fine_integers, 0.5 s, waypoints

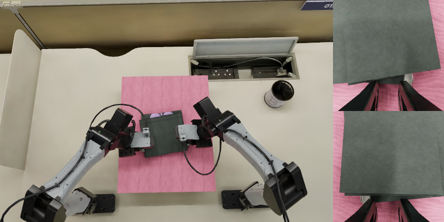R 223 -87 121, -6 45 -89, 99 12 -1, 26. L 206 105 122, 2 -46 -89, -100 -6 1, 25. Camera 9 8 1126, 31 -1 -95, -3 -100 0
22257,-8737,12134,-18282,-20537,-4284,2576,20626,10508,12244,20175,-18975,4840,2481

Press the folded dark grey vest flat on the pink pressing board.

22272,-8738,12133,-18314,-20504,-4258,2482,20616,10496,12250,20188,-18980,4839,2500
